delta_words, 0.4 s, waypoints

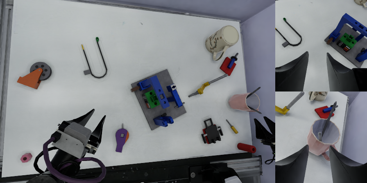R 664 543 -39, -23 18 96, 91 -30 28, 36. L -4 451 -11, 47 20 86, 88 -19 -43, 32. Camera 700, 23 97 12, 97 -23 0

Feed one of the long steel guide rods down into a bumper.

R left 2 down 8 away 27 cw 1 tipright 1 open 1 L tipaway 0 open 1
